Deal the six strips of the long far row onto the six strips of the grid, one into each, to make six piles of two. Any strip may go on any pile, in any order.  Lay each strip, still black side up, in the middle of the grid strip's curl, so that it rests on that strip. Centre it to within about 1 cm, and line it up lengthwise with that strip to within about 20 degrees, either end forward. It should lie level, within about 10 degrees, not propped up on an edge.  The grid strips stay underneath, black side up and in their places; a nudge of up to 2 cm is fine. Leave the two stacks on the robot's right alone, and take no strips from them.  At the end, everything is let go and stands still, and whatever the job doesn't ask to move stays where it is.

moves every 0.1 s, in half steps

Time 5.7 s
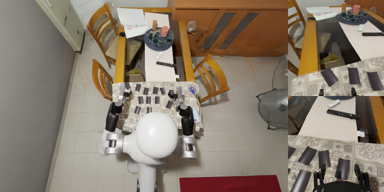C572 R575788355489559580599501513070e597778230 L464787360516559579598499481069e427774241

L499514510484500504500
L498530518468500506500
L502530534458500507500
L490536539451502516500e423422656
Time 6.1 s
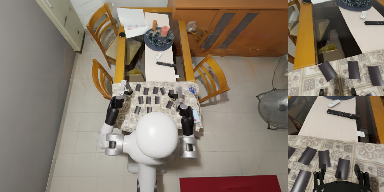C572 R575788355489559580599501513070e597778230 L465794362516575564598496481069e424771255

L485548544444500518500e436402668
L476554551438496519500e467394675
L470552556443482516500e501410655
L469546560455468515500e530428627
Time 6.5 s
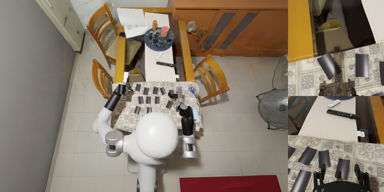C572 R575788355489559580599501513070e597778230 L463805369506594533599498489069e420758280

L484530558485462508500
L499530544502462502500
L502526532506462499500e520496520
L503518528508462499500e514490521
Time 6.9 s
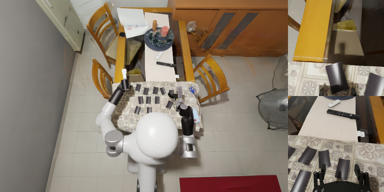C572 R575788355489559580599501513070e597778230 L461811378494594533598499518069e426755289

L497506528508468503500
L501504524508472503500
L502502518506478503500
L502502514504484502500e508488515
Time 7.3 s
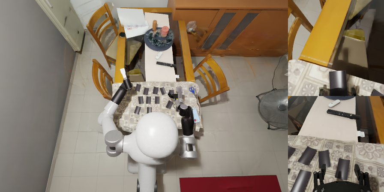C572 R575788355489559580599501513070e597778230 L461812382486592536593500536069e430755292

L503500508502492502500e497486512
L496496504
hold
hold
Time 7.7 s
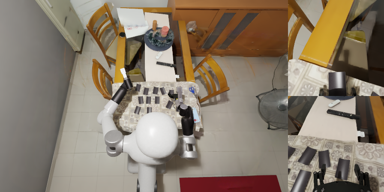C572 R575788355489559580599501513070e597778230 L461812383485592536592500538069e430753293

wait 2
L496512502
L493524507
L493530507
L497528506
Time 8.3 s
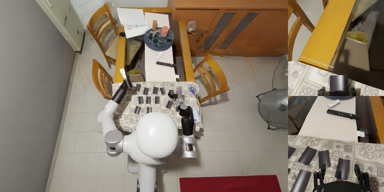C572 R575788355489559580599501513070e597778230 L459816384484592536592500539069e430753293

L501518506e497488508
L502510504e495486509
L498506502500500500472
L498508498500498500472
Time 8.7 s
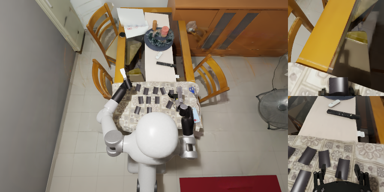C572 R575788355489559580599501513070e597778230 L459817386484592537592501539055e430751294

L502508496500500498481
L506508495498500498495
L505508493498500498495
L503510494498500498495
L503508494498500498505
L505508493
L505510493
L503510494
L509490489498504500500
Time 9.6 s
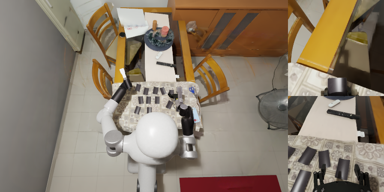C572 R575788355489559580599501513070e597778230 L459817385484592536592500539048e429751294

L514470482
L543460457500510498500
L571464432502514498500
L589486413500516498500e459458509
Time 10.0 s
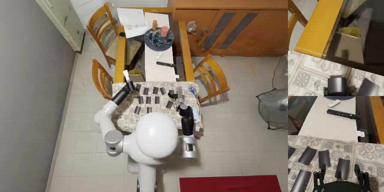C572 R575788355489559580599501513070e597778230 L470811374488592536594499533048e425750293

L585496412500518502500e468446520
L583500414502520504500
L589506411502520502500
L578510421500518500500
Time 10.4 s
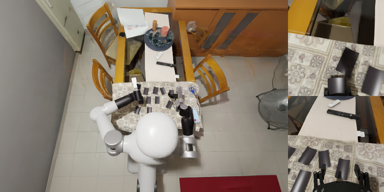C572 R575788355489559580599501513070e597778230 L487812357492592538598500522048e423743297

L569508434500518500500e517480522
L547512454500514500500e514482521
L533512472500512500500
L515508488
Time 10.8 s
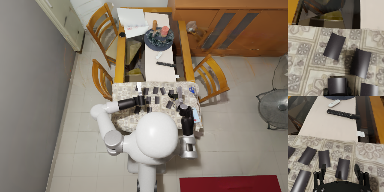C572 R575788355489559580599501513070e597778230 L495814348494592538599500514048e425740299

L509502495
L506500499
L506500499
L504500500
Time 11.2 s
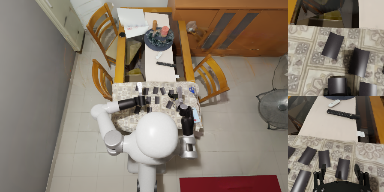C572 R575788355489559580599501513070e597778230 L496814348495592538599500513048e425741299

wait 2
L503510494
L505520487
L503524488
L500520496e505486511
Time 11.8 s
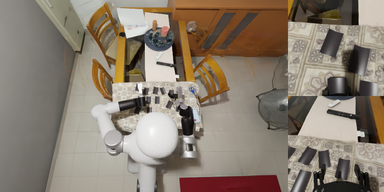C572 R575788355489559580599501513070e597778230 L496817347495592538599500513048e426741299

L498510500500498500516e504476516
L498500500500500502516
L495474511502506502512
L496452521504512500500
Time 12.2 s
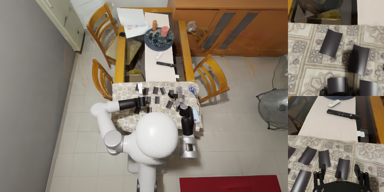C572 R575788355489559580599501513070e597778230 L496815347496592539600500510063e425737301

L482454572506522499500
L471468618508530499500e481452508
L458484630510528501500
L461498617510530501500
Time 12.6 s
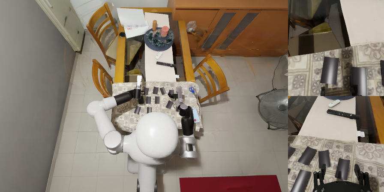C572 R575788355489559580599501513070e597778230 L492811368507590544599499487063e422730303

L471508580508524501500
L476512551506518501500
L490508521502510502500
L491502507
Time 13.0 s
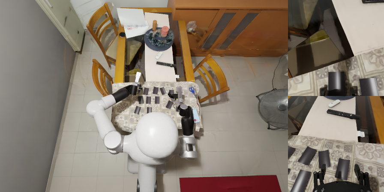C572 R575788355489559580599501513070e597778230 L489813377511588546597500476063e422728303

hold
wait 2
L501512506
L504526514
L504532514
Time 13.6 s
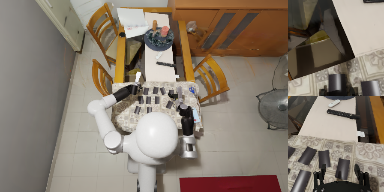C572 R575788355489559580599501513070e597778230 L489815379511588546597501476063e424729304

L503530510
L501520506
L500512502
L500508502500500498479
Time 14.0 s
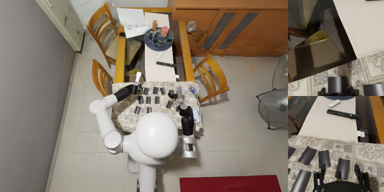C572 R575788355489559580599501513070e597778230 L489818381511588546597500476060e426730304

L500508500498500498479
L500506496498500500485
L501506492498500500495
L502488486498500500495
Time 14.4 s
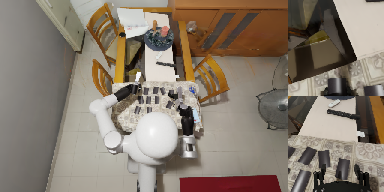C572 R575788355489559580599501513070e597778230 L490818380511588546597500476048e425730304

L502470480498500500495
L498456450500502500505
L497454420
L498472394502504498500e439510455
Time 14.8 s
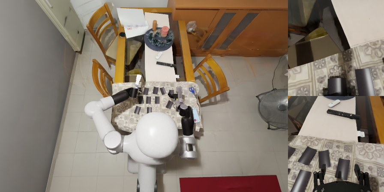C572 R575788355489559580599501513070e597778230 L490811367511588545597501475048e418728300

L499484383e444520450
L498500373498504498500
L498502377
L496506380500504500500
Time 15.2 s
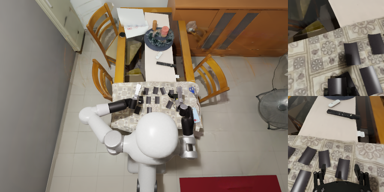C572 R575788355489559580599501513070e597778230 L490810343513588546596500473048e409731292

L496508378
L496510394498504500500
L498512410
L497512440500502500500e490518479
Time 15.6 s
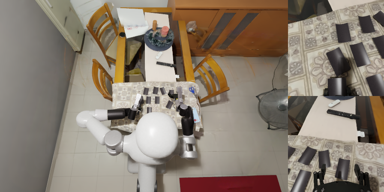C572 R575788355489559580599501513070e597778230 L489812324514588545595500470048e405733286

L499516460
L496510482
L497504494
hold
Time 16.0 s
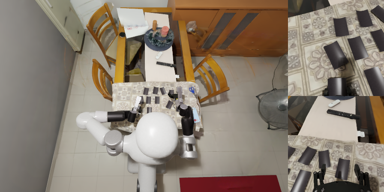C572 R575788355489559580599501513070e597778230 L489814320515588545595500470048e404735284

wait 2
L498508498
L495518492
L495522492
L498518496
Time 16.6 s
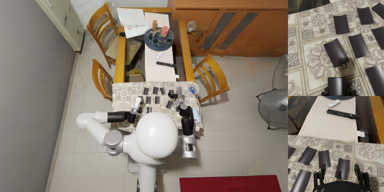C572 R575788355489559580599501513070e597778230 L489816319515588545595500470048e404736284

L498508500500500500517
L498504500498500500517
L501484508498500502513
L508462519
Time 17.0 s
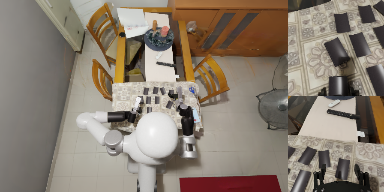C572 R575788355489559580599501513070e597778230 L488815319513589544595500470063e405736285

L529456563502498500500
L545464596502496498500
L554474621506494497500
L556488622504492500500
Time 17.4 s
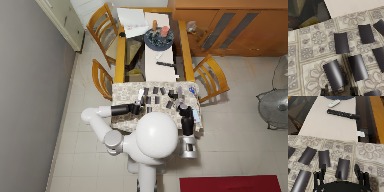C572 R575788355489559580599501513070e597778230 L496811337512589544596500473063e413735293

L558496622502492500500
L560496620502494498500
L550498605502494500500
L542500590502494500500
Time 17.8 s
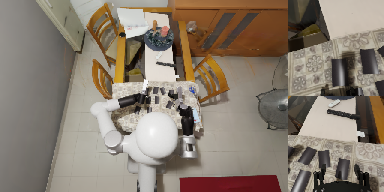C572 R575788355489559580599501513070e597778230 L506812359510589545598500478063e427736303

L531504561
L521506540
L510502519
L505498508
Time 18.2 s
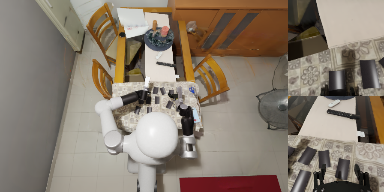C572 R575788355489559580599501513070e597778230 L510813366510589545598500479063e433737305

L502496504
L502496504
L502496504
L502496504
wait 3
L501512508
L504528516
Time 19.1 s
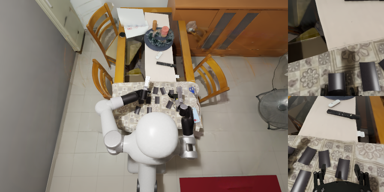C572 R575788355489559580599501513070e597778230 L510814368510588546598500479063e434737305

L502534514
L503532508
L500522504
L500514498
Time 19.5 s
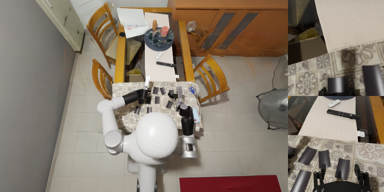C572 R575788355489559580599501513070e597778230 L511818370510588546598500479063e437738306

L500510498498498500478
L500510496500498500478
L500506496500500500485
L497502494498500500495
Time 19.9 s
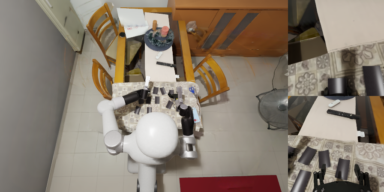C572 R575788355489559580599501513070e597778230 L511819370510588546598500479048e437738306

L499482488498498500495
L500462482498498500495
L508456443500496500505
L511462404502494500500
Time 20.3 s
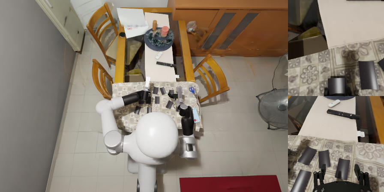C572 R575788355489559580599501513070e597778230 L512811363508588547598501482048e435738305

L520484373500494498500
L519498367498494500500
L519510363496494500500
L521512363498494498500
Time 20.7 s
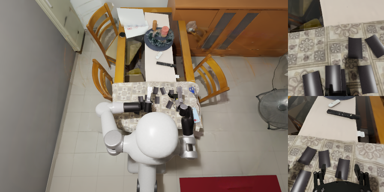C572 R575788355489559580599501513070e597778230 L515811336506588547599499489043e435740304

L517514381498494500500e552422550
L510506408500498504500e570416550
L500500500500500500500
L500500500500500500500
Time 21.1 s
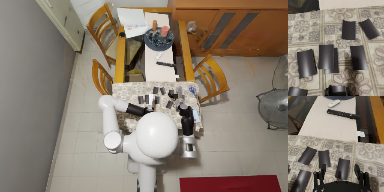C572 R575788355489559580599501513070e597778230 L517812324505589546600499492043e442728311

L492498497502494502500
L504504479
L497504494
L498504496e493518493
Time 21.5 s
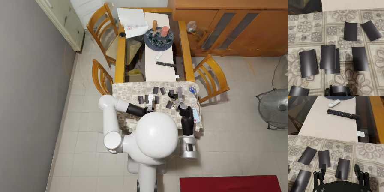C572 R575788355489559580599501513070e597778230 L518811323504588547600499492043e442728311

L494498519496500500514
L491494541492500501508e487472506
L486490594492500501514e481462506
L483490631490502503508
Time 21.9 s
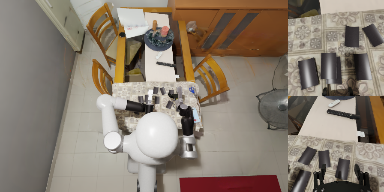C572 R575788355489559580599501513070e597778230 L516811334505592540599499490057e440725311

L479496631488498503506
L483500617488498503500e502514498
L489508580490500503500e507532493
L493520543490500501500
